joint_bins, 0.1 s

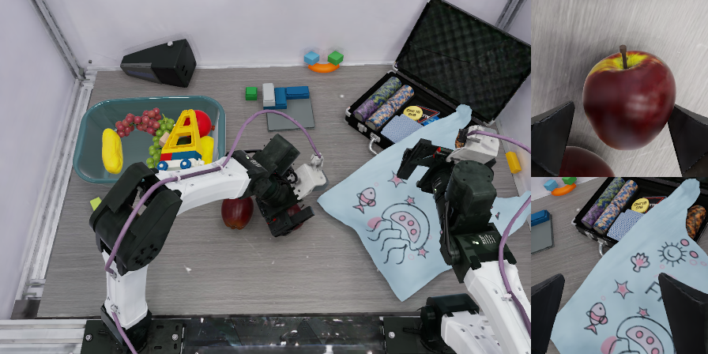R joints 6 41 28 -1 12 17, 302 -295 218, 97 -10 -23, -15 -96 -23, 85. L joints -45 111 72 -28 14 21, 266 -2 35, 10 -44 -89, -94 -34 6, 85. Camera -172 14 970, 50 2 -87, 0 -100 -2

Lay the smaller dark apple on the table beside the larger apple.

128 128 128 128 128 128 254 128 128 128 128 128 128 255
